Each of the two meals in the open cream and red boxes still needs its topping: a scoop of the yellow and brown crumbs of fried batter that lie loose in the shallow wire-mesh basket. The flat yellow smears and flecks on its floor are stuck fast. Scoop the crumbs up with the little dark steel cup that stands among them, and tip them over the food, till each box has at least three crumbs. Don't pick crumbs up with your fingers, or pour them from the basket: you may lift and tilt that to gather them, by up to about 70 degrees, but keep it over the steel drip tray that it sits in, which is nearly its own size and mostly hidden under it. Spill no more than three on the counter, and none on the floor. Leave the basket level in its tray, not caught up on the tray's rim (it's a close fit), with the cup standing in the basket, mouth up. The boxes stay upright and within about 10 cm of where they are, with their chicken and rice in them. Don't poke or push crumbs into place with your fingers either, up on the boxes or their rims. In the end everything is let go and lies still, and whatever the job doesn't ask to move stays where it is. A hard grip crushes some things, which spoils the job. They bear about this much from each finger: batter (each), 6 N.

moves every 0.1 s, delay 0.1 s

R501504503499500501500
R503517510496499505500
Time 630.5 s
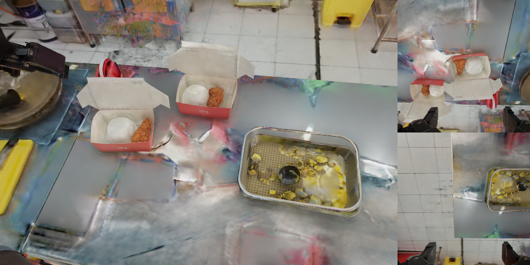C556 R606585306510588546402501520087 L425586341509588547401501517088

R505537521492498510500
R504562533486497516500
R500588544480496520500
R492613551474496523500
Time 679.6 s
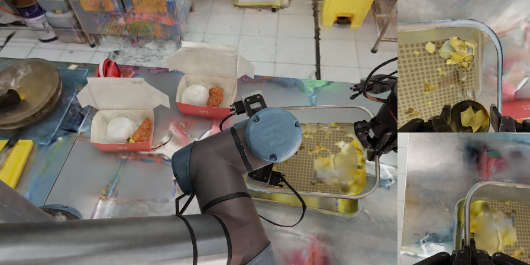C556 R579646325494600492402496519004 L524657342507587549404492527056

R503509503495500508496 L501521493503499505490
R502509503495500508496 L500518489502499506490
R502510503495500509496 L498515486501499507490
R502510502496500508496 L497511482500499507490
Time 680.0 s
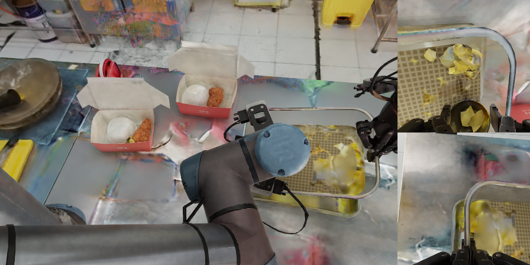C556 R579648325488599488402491520004 L524662341503586551404488526056

R502510502497500507496 L496508480500499507490
R502509502498500506496 L495505478500500506490
R503508502498500506496 L494503477499500506490
R503507502498500505496 L494500477499500505490
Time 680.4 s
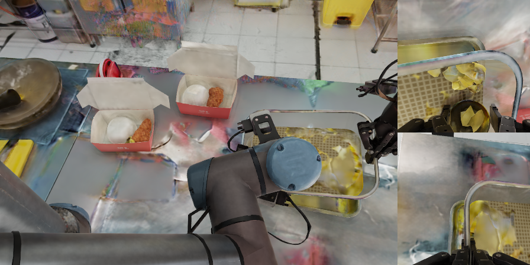C556 R579651325483597485403486520004 L524664336498586551405483525056

R502506502497500505496 L494499478498500505490
R502503503494501505496 L495496481494500505490
R502501504491501505496 L495494484490501505490
R502496506485501505496 L497489489484501505490
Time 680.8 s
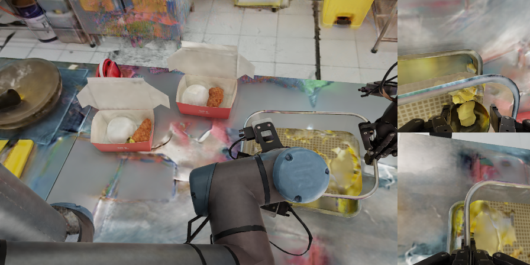C556 R580652326478596482404482521004 L522663331494587549406479526056

R502493507480502505496 L498485493479501505490
R502490509477501505496 L498481497476501505490
R502487509474501505495 L498479500474501505490
R502486510474501504495 L499478502473501505490
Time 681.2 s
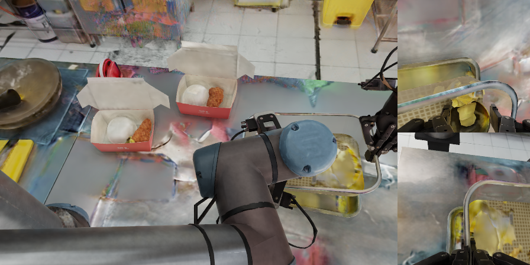C556 R580651327473590466405481525004 L522660329491594533407480530056

R502486511474501504495 L499478504473502505490
R502486511474501504495 L499477505474502505490
R503486511475501504495 L499477506474502505490
R503486512474501504495 L500477507474501505490
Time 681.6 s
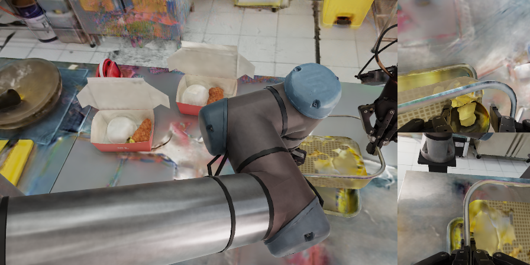C556 R581648329470579447406484530004 L522655330487598512408484536056

R503487512474502504495 L500478508473501505490
R503488512473502504495 L500479509472501505490
R502489513472502505495 L500479510472501505490
R502490513472501505495 L500480510471501505490
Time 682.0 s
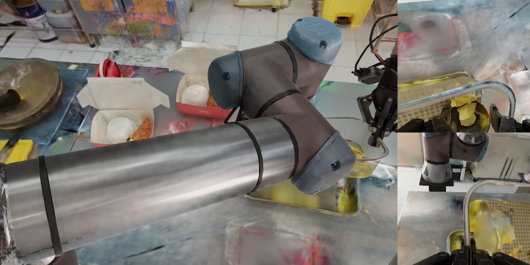C556 R581645332466565432407488535004 L522650332483598490409489540056

R502492513471501505495 L501481511471501505490
R502494512471501505495 L501483511471501504490
R502496511471501505495 L501484511470501504490
R502498510472501505495 L501487510471501504490
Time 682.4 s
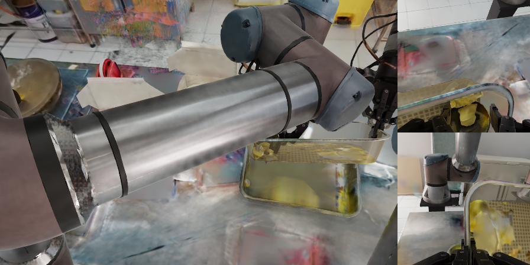C556 R582643335463545419408493538004 L522646334479592467410495543056

R502499510472501504495 L501488510471501504490
R501500508476501504495 L501490509475501504490
R501500507479501503495 L501492508479501503490
R500500505488500502495 L500495505487500502490
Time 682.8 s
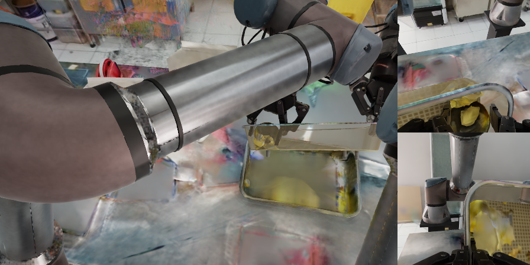C556 R582643337461525411408498540004 L523643337476582448410502544056

R500500503495500500495 L500497502495500501490
R499500500506499499495 L499501499505499499490
R499500498514499497495 L499504496512499498490
R499502495521499496495 L499507493517499497490
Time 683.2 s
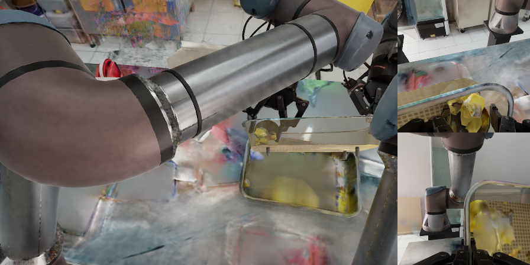C556 R582643338461522411408499540004 L523643337476580445410503544056

R498503492526499496495 L499508491520500497490
R498507490528499497495 L502509492517500498490
R499511488528500498495 L504508493514500499490
R498514488527500499495 L507507495508498500490
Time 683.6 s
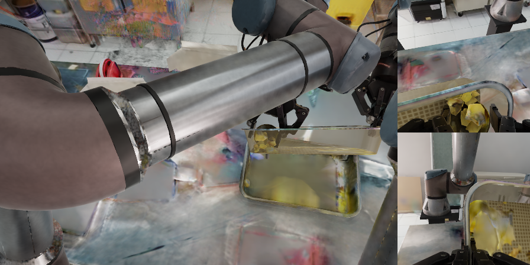C556 R582644336462542417408493539004 L523646335477588458410498544056

R498516487525501500495 L509505496503496501490
R499514490520501500495 L508503498500496501490
R499514491517501501495 L510500499498494501490
R499513492515501501496 L511499500496493501490
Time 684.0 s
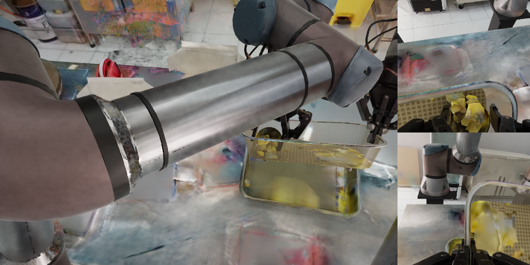C556 R582648333462557427408486537004 L525647335478589460409496541056

R499513493514501501496 L511498501496492500490
R499513493513501502496 L510496502496491500490
R499512494512501502496 L510494503496491500490
R499512494511501502496 L509493503497491500490
